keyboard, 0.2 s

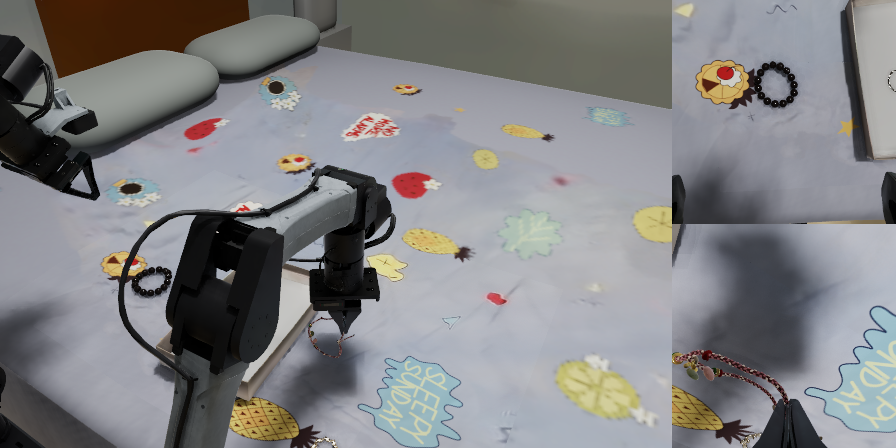R 11 601 589, 0 100 -2, 100 0 5, 2. L -418 418 716, 25 89 39, 85 -1 -53, 98. Camera 976, 0 57 82, 100 0 0

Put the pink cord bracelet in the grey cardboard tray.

R> a27 r6 w4 q5 x2
